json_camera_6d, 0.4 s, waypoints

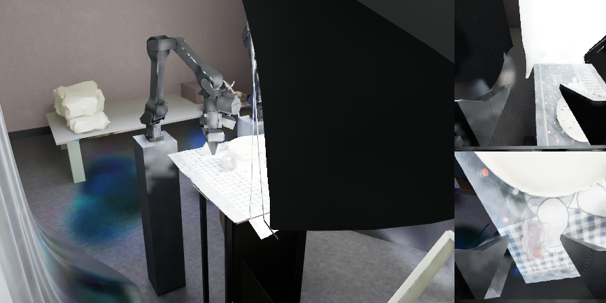R -58 -17 1378, -2 91 42, 19 42 -89, 86. L 314 -297 1354, 37 84 -39, -88 18 -44, 86. Camera 570, 0 -92 -40
{"right": {"position": [-0.058, -0.017, 1.378], "rotation": [0.982, -0.064, 0.180, 0.190, 0.417, -0.889], "gripper": 0.086}, "left": {"position": [0.314, -0.297, 1.354], "rotation": [0.302, -0.510, -0.805, -0.878, 0.181, -0.444], "gripper": 0.086}}

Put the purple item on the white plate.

{"right": {"position": [-0.058, -0.018, 1.378], "rotation": [0.982, -0.063, 0.181, 0.190, 0.418, -0.888], "gripper": 0.046}, "left": {"position": [0.314, -0.297, 1.354], "rotation": [0.302, -0.511, -0.805, -0.877, 0.181, -0.444], "gripper": 0.086}}
